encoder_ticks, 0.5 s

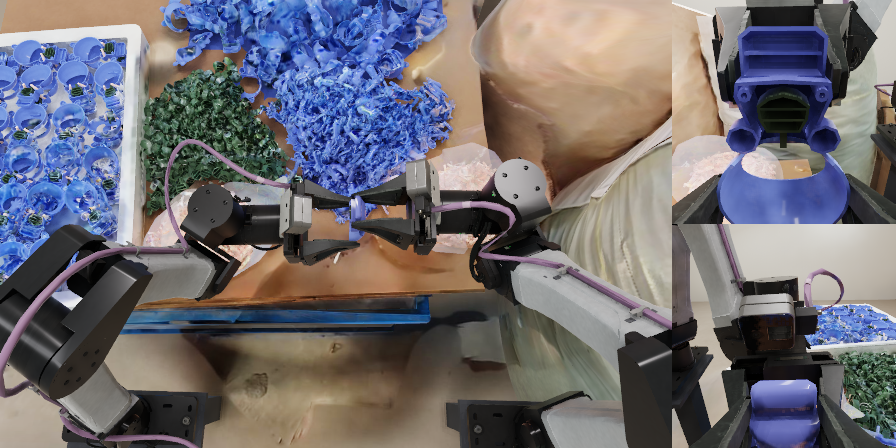R joints 21 92 38 53 -69 0, 274 -33 240, -1 100 0, 100 1 -1, 33. L joints -31 110 37 78 58 -2, 275 -18 187, 3 -100 5, -100 -3 -4, 56. Camera 68 -5 807, 31 1 -95, 3 -100 0
2290,3095,2483,2655,1262,2048,33,1700,3300,2473,2932,2704,2024,56

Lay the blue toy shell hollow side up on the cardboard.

2290,3095,2483,2655,1262,2048,55,1700,3297,2474,2928,2704,2024,46
